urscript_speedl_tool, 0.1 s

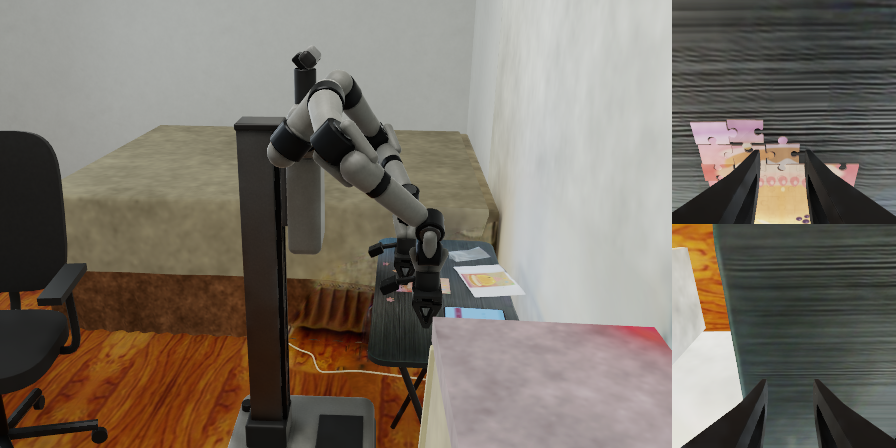R 213 741 1358, 1 100 0, 11 0 99, 28. L 204 806 1730, 0 100 0, 11 0 99, 28. Base. Camera 822, 0 34 94, 100 0 0

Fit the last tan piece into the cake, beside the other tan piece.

speedl(in_tool([0.000, 0.000, 0.000, 0.00, 0.00, 0.00]), a=5) # right
rq_move(178) # right
speedl(in_tool([-0.004, 0.000, 0.000, 0.00, -0.01, -0.02]), a=5) # left
rq_move(160) # left
set_base([0.000, 0.000, 0.00])
